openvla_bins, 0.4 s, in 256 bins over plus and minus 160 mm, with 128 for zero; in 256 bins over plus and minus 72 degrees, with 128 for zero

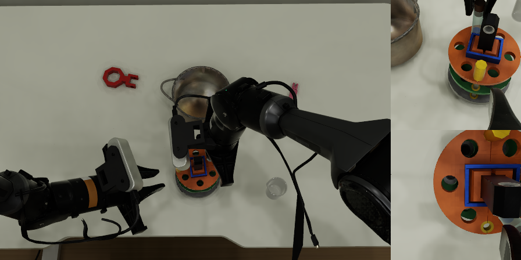R 33 41 819, -13 38 92, -13 -92 37, 13. L -76 93 782, 75 -8 65, 38 86 -33, 20. Camera 885, 0 -37 -93

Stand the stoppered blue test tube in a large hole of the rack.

128 131 135 128 128 128 22 128 128 128 128 128 128 53
